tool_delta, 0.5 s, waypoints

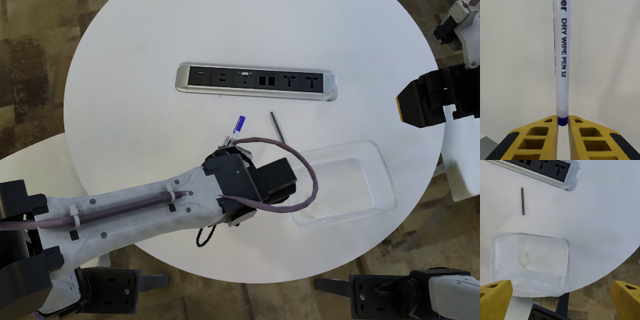R 274 429 232, -21 93 30, 95 12 30, 80. L -56 640 141, -23 93 27, 90 31 -32, 6. Camera 710, 0 95 31, 100 0 0

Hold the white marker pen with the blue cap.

R509432534524488476489 L512481482512520530494
